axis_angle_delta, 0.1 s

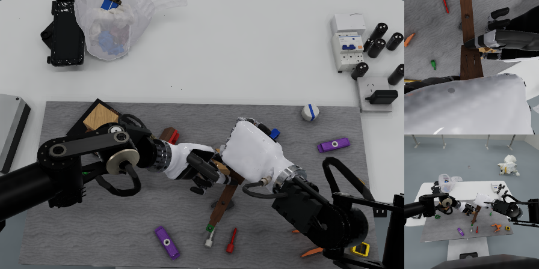R 389 -76 254, 16 6 -98, 48 87 13, 38, tips -56 110 186, -62 171 204, -63 120 151, -83 124 141, -103 129 132. L 355 -56 217, -29 -96 -3, 56 -15 -81, 25, tips 36 114 188, 39 177 198, 43 127 147, 64 131 139, 85 135 132. Camera 150 3 977, 36 1 -93, 2 -100 0

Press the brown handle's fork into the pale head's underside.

right position: -0.4 0.0 -0.6; rotation: -0.26 0.93 0.25 1.2; gripper: 0.0
left position: 0.0 -0.1 0.2; rotation: -1.00 -0.09 0.04 0.6; gripper: 3.6; thumb: 0.0 -0.2 0.0; index: 0.0 0.3 0.0
